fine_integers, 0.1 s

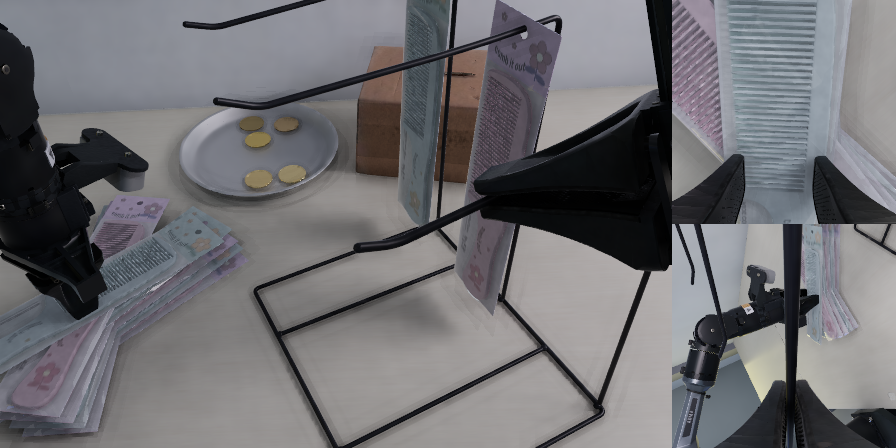R 197 -105 283, 43 78 -46, -43 -27 -86, 4. L 336 217 57, -2 3 -100, -71 -70 -1, 37. Camera 5 -34 450, 72 3 -69, 0 -100 -4
19664,-10485,28342,-19056,7571,-1610,416,33584,21737,5714,-28809,12014,391,3652

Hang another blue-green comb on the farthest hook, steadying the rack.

19653,-10480,28343,-19070,7581,-1599,0,33584,21737,5714,-28832,12004,402,7362
